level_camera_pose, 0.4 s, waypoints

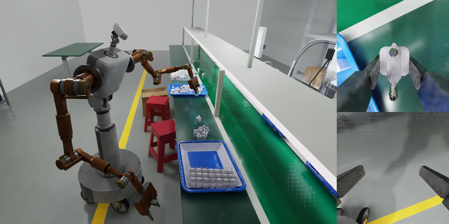R -78 1046 785, 46 87 -17, -32 -1 -95, 84. L 288 755 1933, 33 93 -15, -42 0 -91, 33. Base. Head 48 45. Camera 857, 0 45 89, 100 0 0
R481762446546587483468499405084 L572689733533593485458500409033 B500500500 E500500

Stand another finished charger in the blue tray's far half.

R481762446547587483468499405084 L573693765536593496490499400000
